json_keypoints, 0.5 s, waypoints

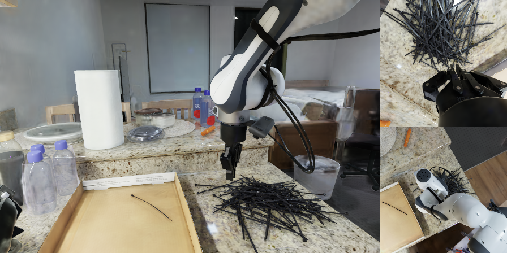R 510 30 87, 3 0 -100, -58 82 -2, 13. Camera 1 412 399, 87 -42 -25, -44 -90 -1
{"arm": {"points": [506.1, 29.3, 207.2, 519.2, 15.9, 87.5, 500.0, 43.3, 87.0]}}

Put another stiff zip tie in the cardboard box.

{"arm": {"points": [477.3, -107.5, 200.4, 489.3, -119.1, 80.4, 465.1, -96.5, 80.3]}}
